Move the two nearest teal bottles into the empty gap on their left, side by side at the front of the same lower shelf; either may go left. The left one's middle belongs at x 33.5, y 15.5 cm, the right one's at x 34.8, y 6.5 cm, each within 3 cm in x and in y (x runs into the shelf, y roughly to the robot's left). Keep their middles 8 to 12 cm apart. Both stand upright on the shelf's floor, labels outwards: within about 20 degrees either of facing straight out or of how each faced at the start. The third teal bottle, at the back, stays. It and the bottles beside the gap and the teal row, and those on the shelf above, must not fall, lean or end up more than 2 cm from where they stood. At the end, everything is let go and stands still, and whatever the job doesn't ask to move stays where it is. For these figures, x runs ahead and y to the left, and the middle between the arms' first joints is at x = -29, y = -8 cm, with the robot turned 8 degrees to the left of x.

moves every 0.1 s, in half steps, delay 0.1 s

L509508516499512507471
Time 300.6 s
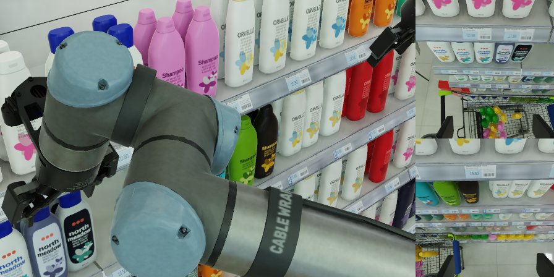C534 R589634522470588536577500563087 L449632404469588536575500566088

L519516530498524514471
L540534566496550534471
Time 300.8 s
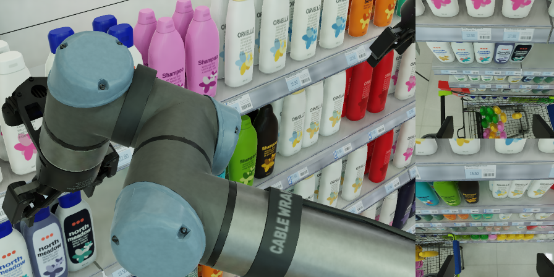C534 R589634522470588536577500563087 L450633405469588537576500565088

L559548596493570550490
L578564626488590570484
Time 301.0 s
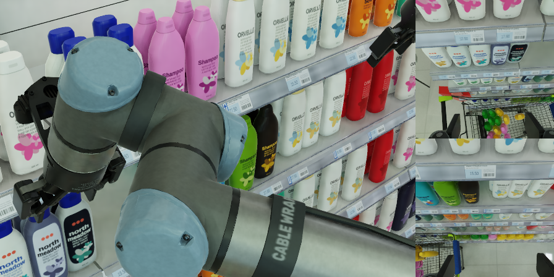C534 R589634522470588536577500563087 L452635409466585540583507556060

L593574648485604583500
L601580660480610595500
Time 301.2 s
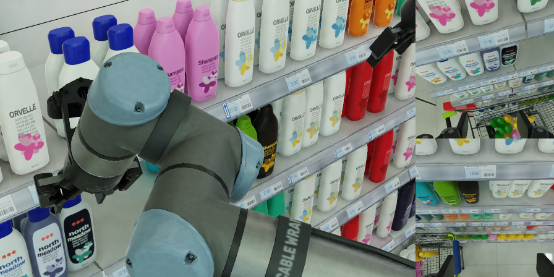C534 R589634522470588536577500563087 L457639417462581544590521538059

L608584667476612602500
L613586671472608609500
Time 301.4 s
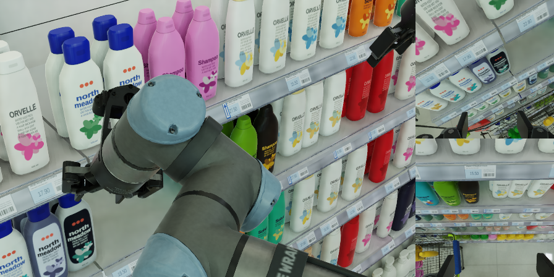C534 R589634522470588536577500563087 L462644427457575550590541515059

L614588672471604613500
L617586672467598618500
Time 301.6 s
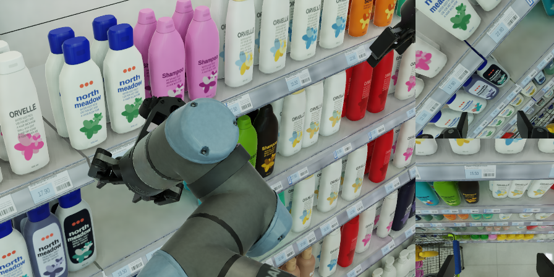C534 R589634522470588536577500563087 L467648435454570555583556497059

L620586672467594621500
L620586672463586625500
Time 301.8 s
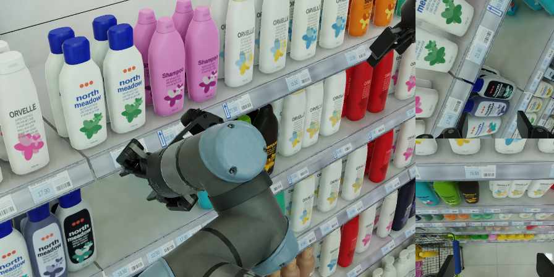C534 R589634522470588536577500563087 L473653446450562561564573477059

L621588671461580627500
L620588669460572631500
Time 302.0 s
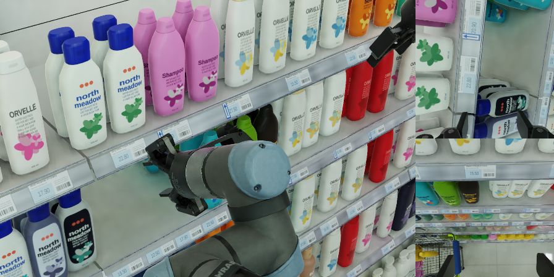C534 R589634522470588536577500563087 L480658457447553566537584461059

L619590666458566634500
L619590666456560635500
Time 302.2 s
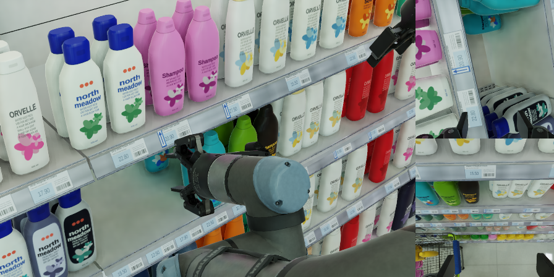C534 R589634522470588536577500563087 L486663468445544571506587450059

L618590668455552640500
L611590670455544640500
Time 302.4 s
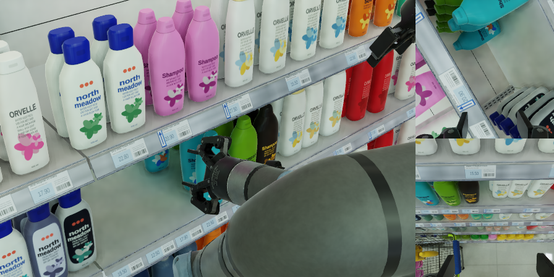C534 R589634522470588536577500563087 L493668478443535575475579444059

L604590674455536640500
L584582670461526627500
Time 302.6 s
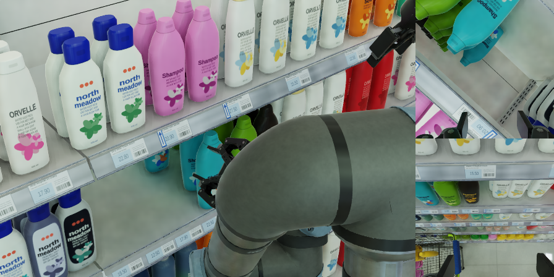C534 R589634522470588536577500563087 L501674491442523579442557441059

L564574665467520615500
L542560645474512592500
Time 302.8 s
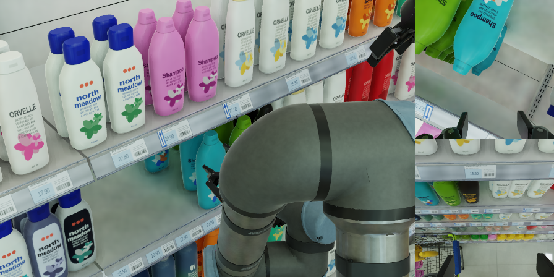C534 R589634522470588536577500563087 L506679502442513580427534441059

L524548629480508576500
L512534600486504555500
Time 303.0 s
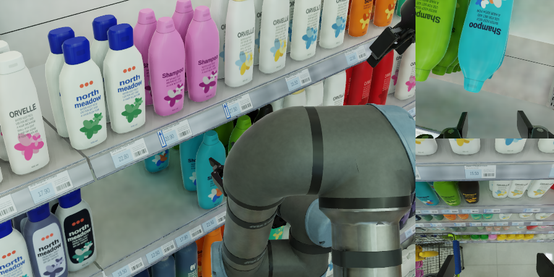C534 R589634522470588536577500563087 L509683511442507581420516442059

L504522576491502540500
L501514550494500524500
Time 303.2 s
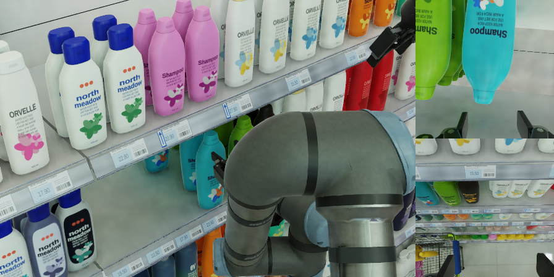C534 R589634522470588536577500563087 L509684515442503582419508442059

L500508530498500514500
L499504516499500507500
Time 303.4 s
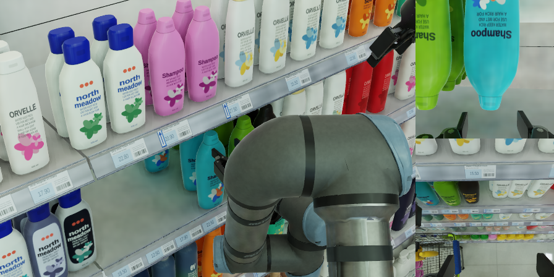C534 R589634522470588536577500563087 L509685519442501582418502442059

L499502507
hold
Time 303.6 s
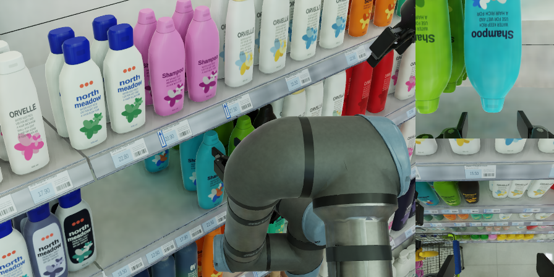C534 R589634522470588536577500563087 L509685520442500582418501442059

hold
hold
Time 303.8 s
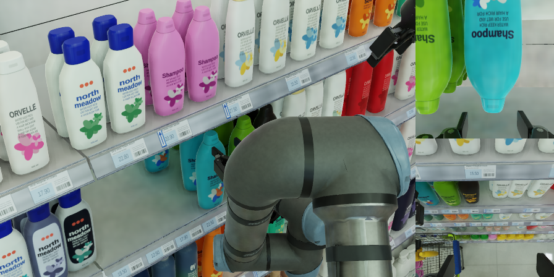C534 R589634522470588536577500563087 L509685520442500582418500442059

hold
L488500511
L478500521
L464500537
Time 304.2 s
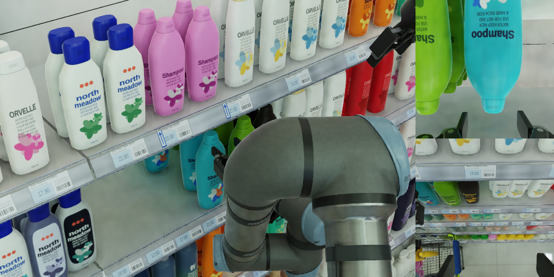C534 R589634522470588536577500563087 L509685521442500582418500442059

L453502552
L451500558
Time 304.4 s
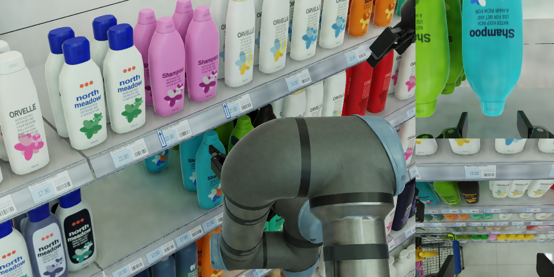C534 R589634522470588536577500563087 L506685523442500582418500442059

L451500561
L459500552
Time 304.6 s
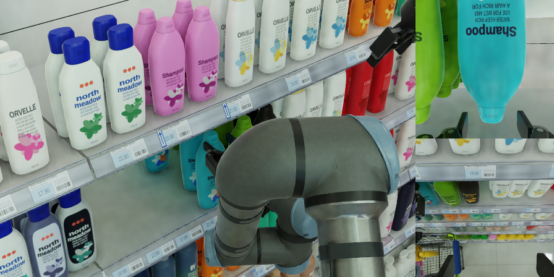C534 R589634522470588536577500563087 L504685526442500582418500442059

L467500543
L479500529500500500460
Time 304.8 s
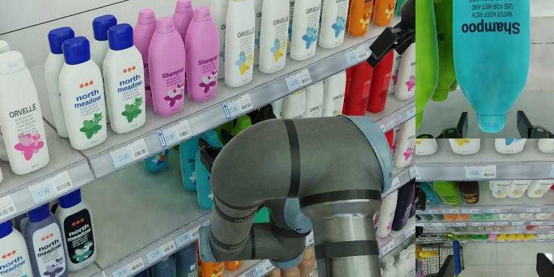C534 R589634522470588536577500563087 L501685529442500582418500442059

L485502519500500500460
L492500512500500500460
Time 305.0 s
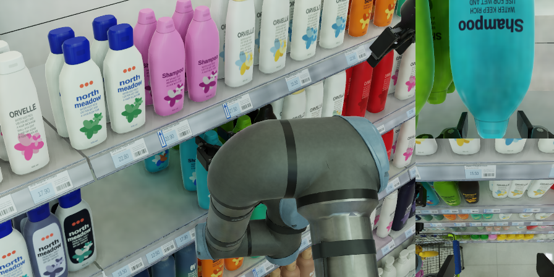C534 R589634522470588536577500563087 L499685532442500582418500442059

L496500504
L497498503499500499460
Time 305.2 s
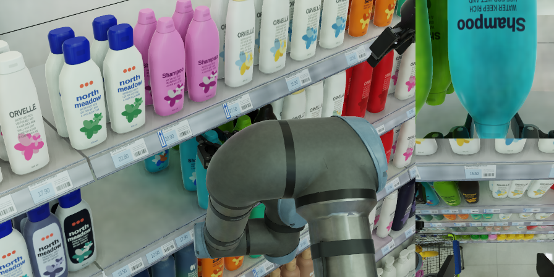C534 R589634522470588536577500563087 L499685532442500582418500442041

L499496501499500499464
L500490500499500499465
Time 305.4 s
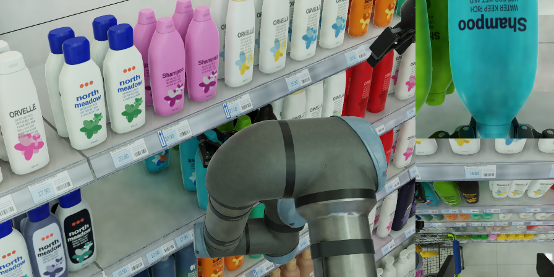C534 R589634522470588536577500563087 L499685533443500582418500443036

L500482500500500500465
L501480499
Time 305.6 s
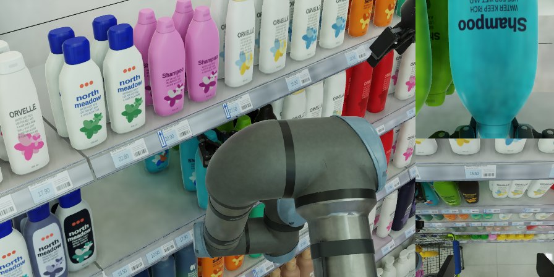C534 R589634522470588536577500563087 L499685533442500582418500442036

L501478499
L501482499
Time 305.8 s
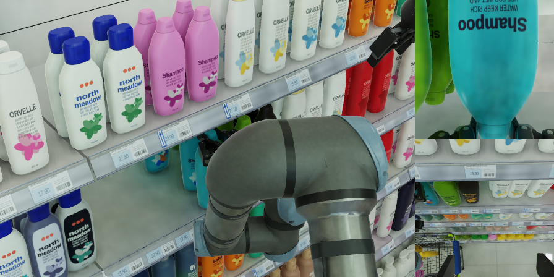C534 R589634522470588536577500563087 L499685533442500582418500442036

L501486499
L501490499
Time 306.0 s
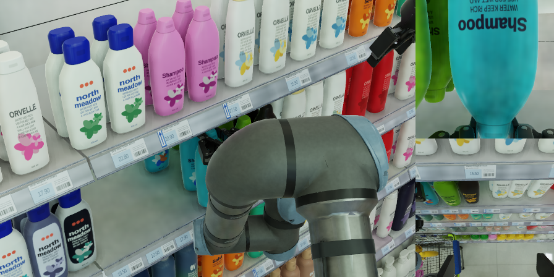C534 R589634522470588536577500563087 L499684533442500582418500442036

L500492497
L500494497
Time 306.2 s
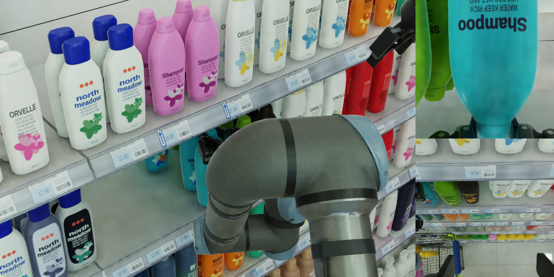C534 R589634522470588536577500563087 L499683533442500582418500442036

L500496497
hold
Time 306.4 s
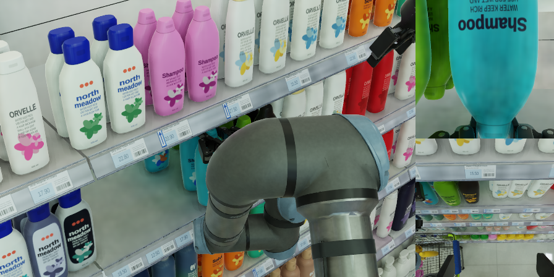C534 R589634522470588536577500563087 L499683533442500582418500442036

hold
hold
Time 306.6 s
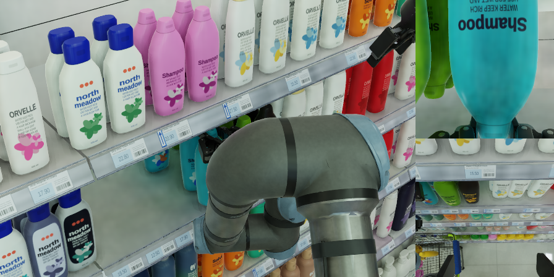C534 R589634522470588536577500563087 L499682532443500582418500443036

hold
L485502492
L471502482
L438502461
L410500441
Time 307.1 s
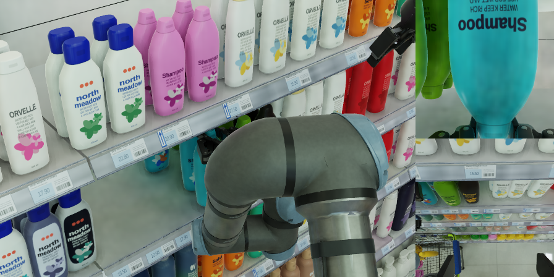C534 R589634522470588536577500563087 L497683531443500582418500443036

L382500421500502500490
L365500408
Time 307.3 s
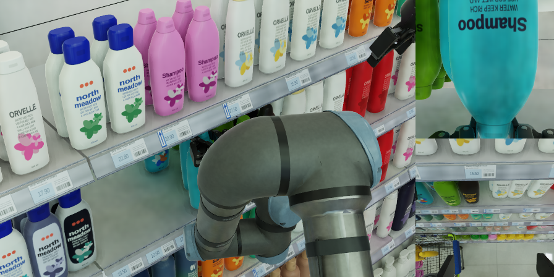C534 R589634522470588536577500563087 L491683527443500582418500443036

L353498400
L349498396500504500490
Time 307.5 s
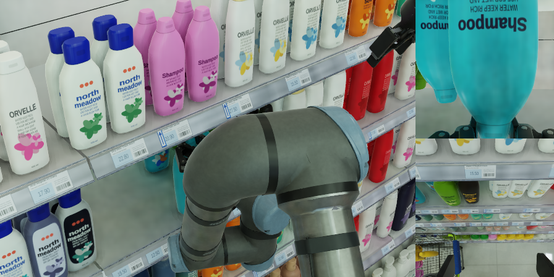C534 R589634522470588536577500563087 L482683522443500582418500443036

L347498395
L347500395
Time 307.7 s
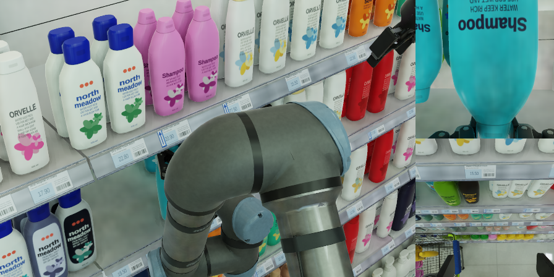C534 R589634522470588536577500563087 L473683516444500583417500444036

L357500401
L366500409500502500490
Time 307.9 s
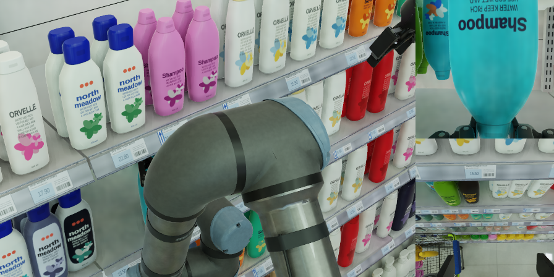C534 R589634522470588536577500563087 L466683511444500583417500444036

L390506425
L412510440
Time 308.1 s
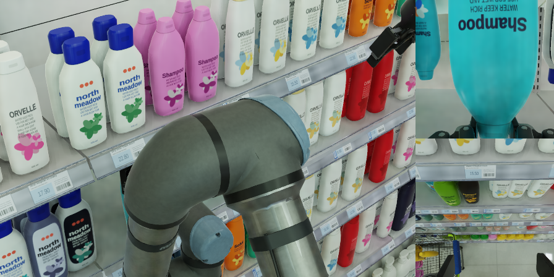C534 R589634522470588536577500563087 L458683505444500583417500444036

L437516457
L457522470
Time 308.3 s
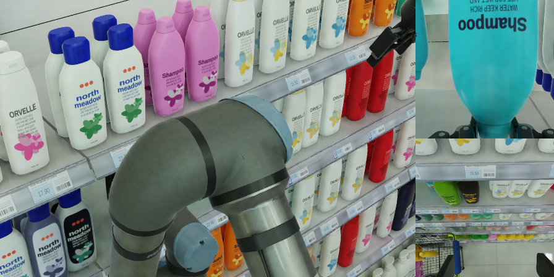C534 R589634522470588536577500563087 L451683501445500583417500445036

L475520483
L485518489
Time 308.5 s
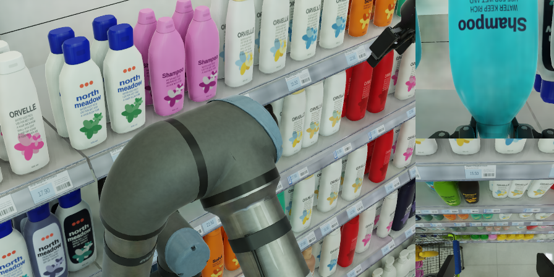C534 R589634522470588536577500563087 L449684499445499583417500445036

L493512496
L497508497
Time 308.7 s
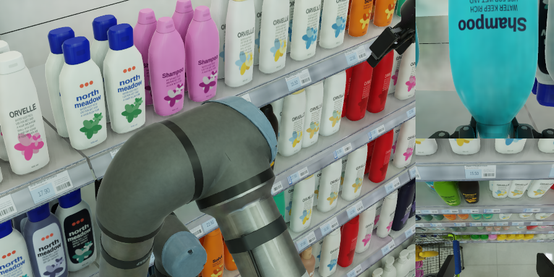C534 R589634522470588536577500563087 L448685498445499583417500445036

L499506499
L500504500
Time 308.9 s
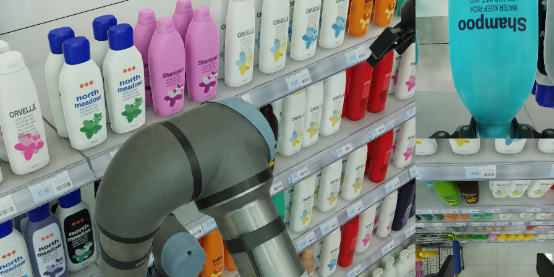C534 R589634522470588536577500563087 L448685498445500583417500445036

L500504500
hold
hold
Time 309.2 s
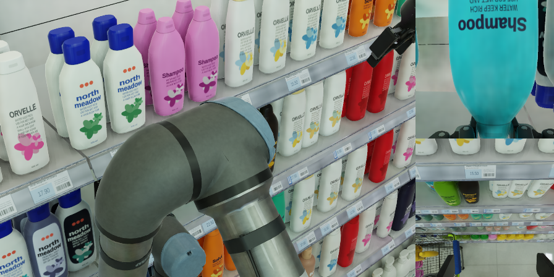C534 R589634522470588536577500563087 L448685498445500583417500445036

hold
hold
L500500500500502500523
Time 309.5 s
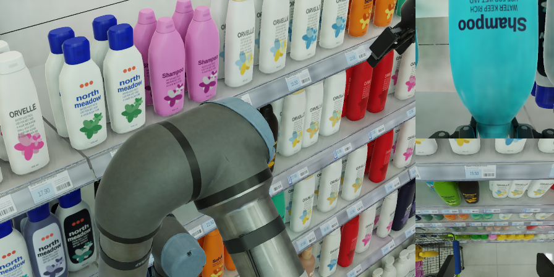C534 R589634522470588536577500563087 L448685498445500583417500445036

L501500499500502500523
L501500499500502500523
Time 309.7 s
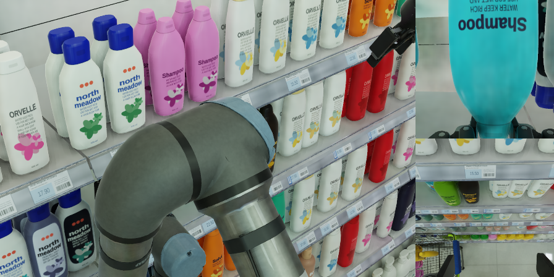C534 R589634522470588536577500563087 L448685498445500583417500445036

L501500496500500500523
L512500481500500500518
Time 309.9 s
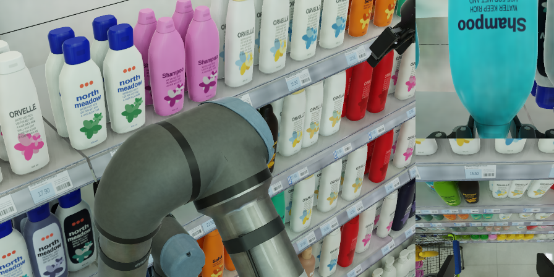C534 R589634522470588536577500563087 L448685498445500584416500445048

L522500466
L541498448
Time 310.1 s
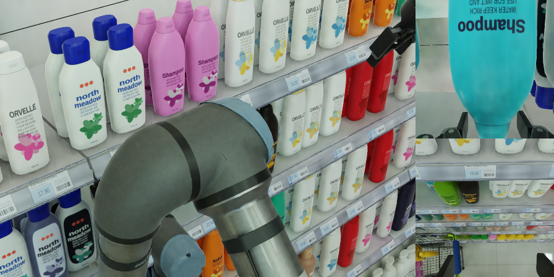C534 R589634522470588536577500563087 L448686498445500584416500445058

L557496436
L574496456500502500500
